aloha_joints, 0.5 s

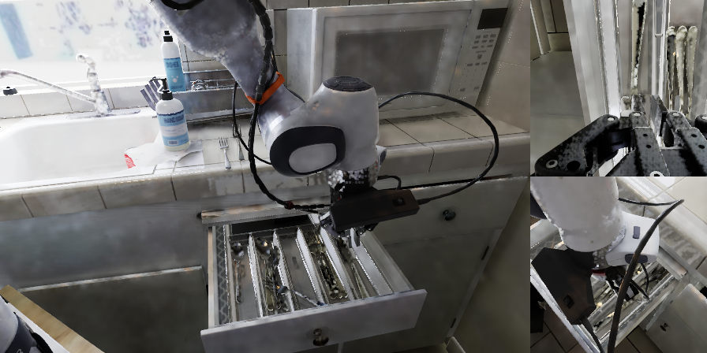R joints -14 27 -18 -125 25 161 -87, 502 -334 -124, 16 -10 -98, -53 83 -17, 14. Camera 13 -414 311, 75 44 -50, 48 -87 -4
[-0.245, 0.478, -0.313, -2.173, 0.442, 2.803, -1.515, 0.16]

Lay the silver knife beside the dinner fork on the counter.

[-0.324, 0.590, -0.230, -2.106, 0.504, 2.848, -1.572, 0.17]
